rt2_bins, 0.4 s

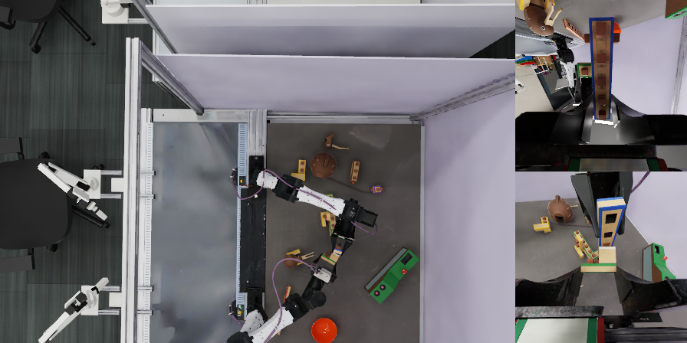R 306 -36 215, 48 83 -29, 88 -44 18, 63. L 339 13 259, -17 -84 -51, 94 -30 17, 31. Camera 56 289 2009, -3 2 -100, 100 1 -3

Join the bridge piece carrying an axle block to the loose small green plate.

0 134 128 138 116 127 138 193 127 127 126 129 130 128 255
